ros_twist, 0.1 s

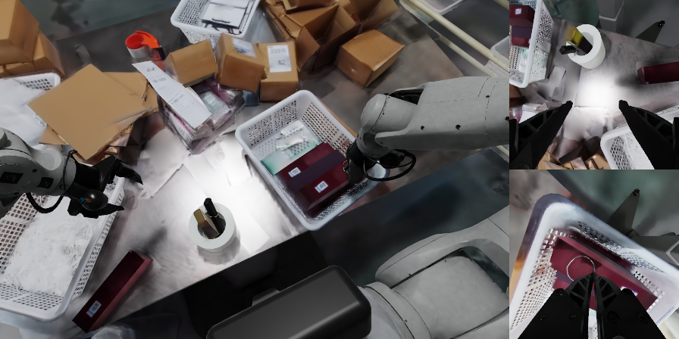R 259 -352 139, 0 0 -100, -65 76 0, 2. L 408 204 219, -6 -35 -93, -42 86 -30, 81. Camera 117 6 808, 36 -16 -92, -41 -91 0

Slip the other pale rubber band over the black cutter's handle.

right_twist: {linear: {x: 0.003, y: -0.005, z: 0.017}, angular: {x: 0.00, y: 0.00, z: 0.00}}
right_gripper: {position: 0.000}
left_twist: {linear: {x: 0.000, y: 0.000, z: 0.000}, angular: {x: 0.00, y: 0.00, z: 0.00}}
left_gripper: {position: 0.082}
